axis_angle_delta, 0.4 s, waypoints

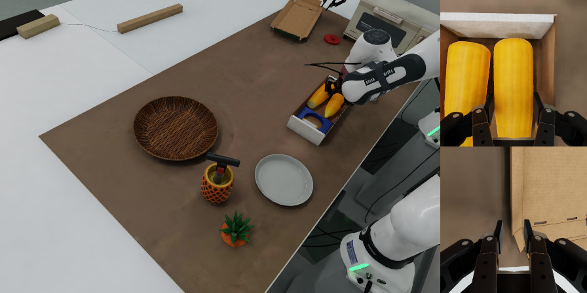R 783 -640 53, 26 14 -96, 92 25 29, 28. L 376 -11 37, 4 -30 -95, -100 -9 -1, 52. Camera 237 973 761, 33 -52 -79, -74 -66 13

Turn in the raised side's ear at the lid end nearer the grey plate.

right position: 1.3 0.3 -2.7; rotation: 0.11 -0.96 0.25 0.1; gripper: 2.9
left position: 0.2 0.4 6.1; rotation: 0.32 0.90 -0.30 0.8
